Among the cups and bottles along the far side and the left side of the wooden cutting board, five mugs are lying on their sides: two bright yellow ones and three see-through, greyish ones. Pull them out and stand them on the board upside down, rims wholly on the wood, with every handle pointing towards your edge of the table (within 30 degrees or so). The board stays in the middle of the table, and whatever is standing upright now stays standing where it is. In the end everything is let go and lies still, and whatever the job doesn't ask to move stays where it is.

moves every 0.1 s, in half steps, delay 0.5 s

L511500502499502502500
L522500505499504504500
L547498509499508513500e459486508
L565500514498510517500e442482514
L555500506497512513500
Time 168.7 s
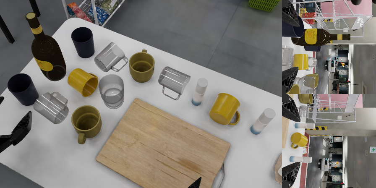C559 R549668295532495595595496468093e507649154 L417677352546504589589501454093e402650213

L557502505497512513500
L562502512496512517500
L574494516498514517500e443482538
L574492518500514518500e439480547
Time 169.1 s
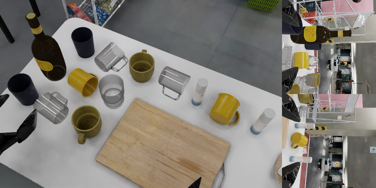C559 R549668295532495595595496468093e507649154 L424677354548509587587508451093e398649214

L580504510497518521500
L576502511498516519500
L575494515500514518500
L577496515500514518500
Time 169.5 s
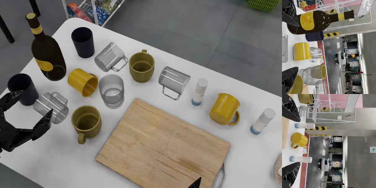C559 R549668295532495595595496468093e507649154 L435677357553516583582515445093e391647219

L579492514500516516500
L577494515500514516500
L577494515502514516500
L581494514502514516500
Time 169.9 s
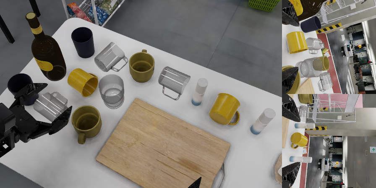C559 R549668295532495595595496468093e507649154 L449679359558526577573525437093e385646228

L579496514500516518500
L579494514500516518500
L574494516502516518500
L575496515500516518500
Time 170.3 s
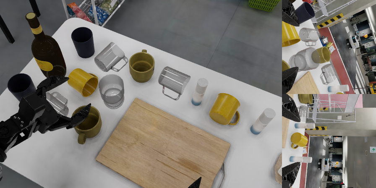C559 R549668295532495595595496468093e507649154 L464679362561534571563534430093e385647239

L576500517501516520500
L572498516502516518500
L569502515501518520500
L572504518500520527500
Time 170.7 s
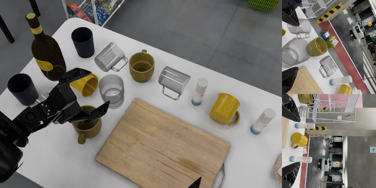C559 R549668295532495595595496468093e507649154 L478679365563543565551541424093e388647253

L555498516503514520500
L549500517503516520500
L549512517500520527500
L549506524503522530500
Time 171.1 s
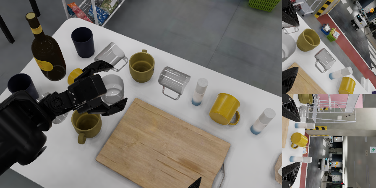C559 R549668295532495595595496468093e507649154 L492680368563552558535547419093e394646268

L544506522503522530500
L534510523503522530500
L532508523503520530500
L527510520503520528500
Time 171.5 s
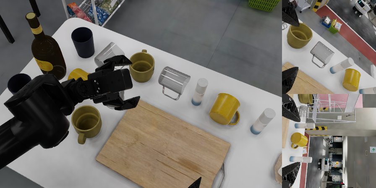C559 R549668295532495595595496468093e507649154 L503681371560562550517552416093e402641281

L527510518504520528500
L519512520504518528500
L520510516502516524500
L513506511502510516500
